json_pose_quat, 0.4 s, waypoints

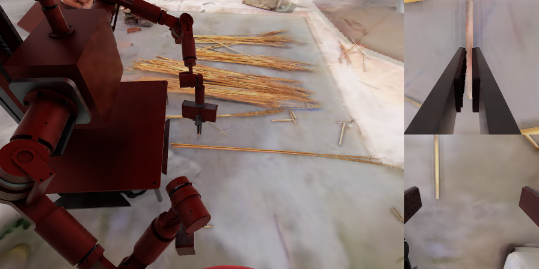R 322 -414 218, 3 -2 -100, 1 -100 2, 94. L 375 135 45, -2 -10 -99, -97 26 -1, 5. Camera 352 -623 951, 3 63 -78, 100 -5 0
{"right": {"position": [0.322, -0.414, 0.218], "rotation": [0.008, 1.000, 0.006, 0.013], "gripper": 0.094}, "left": {"position": [0.375, 0.135, 0.045], "rotation": [0.037, 0.607, -0.793, 0.035], "gripper": 0.005}}

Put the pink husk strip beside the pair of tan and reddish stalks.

{"left": {"position": [0.370, 0.025, 0.062], "rotation": [0.003, 0.521, -0.848, 0.091], "gripper": 0.000}}
